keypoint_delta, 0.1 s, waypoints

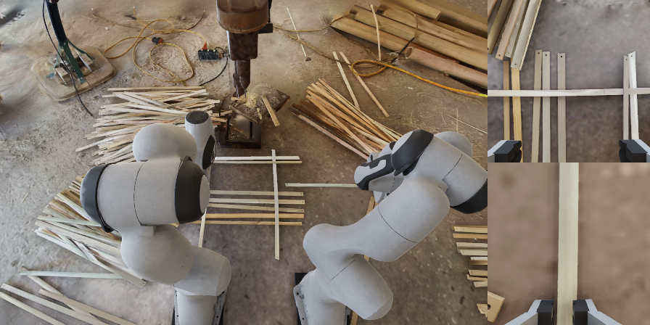R 521 1129 598, 1 100 0, 4 0 100, 14. L -156 959 601, -1 100 0, 2 0 100, 76. Camera 1140, -2 84 54, 100 2 0

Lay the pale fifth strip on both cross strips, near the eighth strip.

R501497499498500515497501487 L500499499501501505501501496
